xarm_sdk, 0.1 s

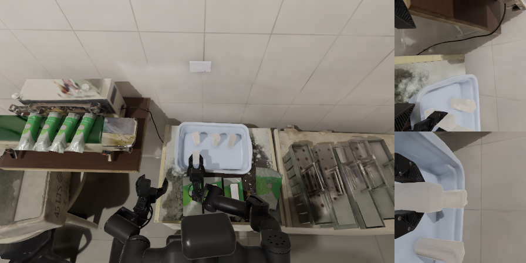R 532 25 96, 96 0 -26, 1 -100 1, 37. L 375 235 233, 81 -11 -57, -15 -99 -3, 103. Camera 63 18 1340, 46 0 -89, -1 -100 0
right.set_servo_cartesian([531.9, 25.4, 96.1, 178.8, -74.8, 1.5])
right.set_gripper_position(301)
left.set_servo_cartesian([375.3, 234.8, 232.7, -176.6, -55.1, -11.7])
left.set_gripper_position(850)

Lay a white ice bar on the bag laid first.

right.set_servo_cartesian([532.3, 25.9, 127.8, 180.9, -71.1, -0.5])
right.set_gripper_position(0)
